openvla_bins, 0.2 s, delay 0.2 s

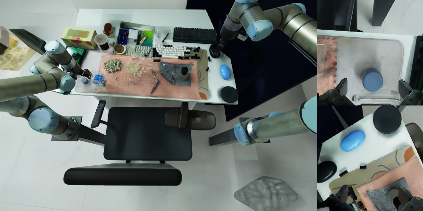R 338 -315 866, -1 33 94, -52 81 -29, 87. L -508 -180 1033, 0 33 94, -100 -1 0, 88. Camera 957, 0 -33 -94

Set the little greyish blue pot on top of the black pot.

128 128 128 128 128 128 255 127 130 132 128 128 128 255
